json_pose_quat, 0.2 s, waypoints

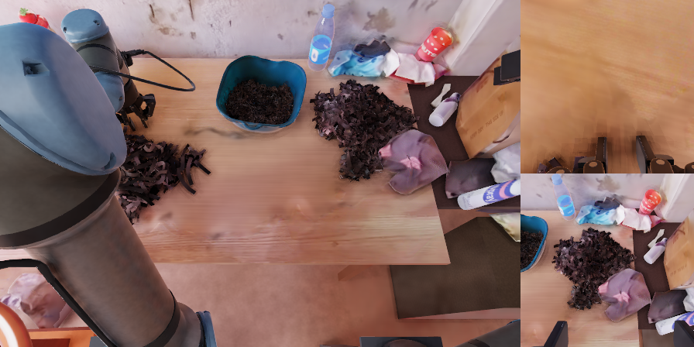R 373 -324 433, 51 1 -86, 1 -100 0, 88. L 585 334 13, 0 -1 -100, 31 -95 1, 28. Camera 86 13 753, 43 0 -90, 0 -100 0
{"right": {"position": [0.373, -0.324, 0.433], "rotation": [0.002, -0.965, -0.005, -0.263], "gripper": 0.088}, "left": {"position": [0.585, 0.334, 0.013], "rotation": [0.003, 0.988, 0.157, 0.000], "gripper": 0.028}}

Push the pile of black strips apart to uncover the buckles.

{"left": {"position": [0.571, 0.329, 0.019], "rotation": [0.003, 0.988, 0.157, 0.001]}}
